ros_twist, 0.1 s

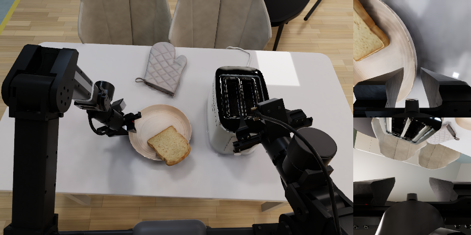R 274 -214 324, 95 12 -29, -20 95 -25, 72. L 376 133 36, 2 -42 -91, -9 90 -42, 30. Camera -7 4 791, 50 -4 -86, -5 -100 2

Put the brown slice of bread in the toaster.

right_twist: {linear: {x: 0.041, y: 0.072, z: -0.074}, angular: {x: -0.58, y: 0.19, z: 0.36}}
right_gripper: {position: 0.068}
left_twist: {linear: {x: -0.013, y: 0.064, z: 0.111}, angular: {x: 0.00, y: 0.00, z: 0.00}}
left_gripper: {position: 0.030}
